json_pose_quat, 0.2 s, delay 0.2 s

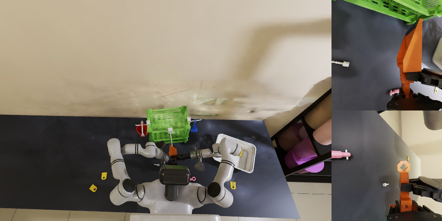R 281 -32 145, -1 87 -50, 0 50 87, 35. L 234 -27 144, -4 -48 -88, 17 -87 47, 15. Camera -126 14 1422, 54 2 -84, 3 -100 -1
{"right": {"position": [0.281, -0.032, 0.145], "rotation": [0.004, 0.002, -0.866, -0.501], "gripper": 0.035}, "left": {"position": [0.234, -0.027, 0.144], "rotation": [0.245, 0.966, 0.077, -0.040], "gripper": 0.015}}

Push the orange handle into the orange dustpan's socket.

{"right": {"position": [0.282, -0.119, 0.195], "rotation": [0.000, 0.004, -0.866, -0.501], "gripper": 0.036}, "left": {"rotation": [0.245, 0.966, 0.078, -0.040], "gripper": 0.000}}
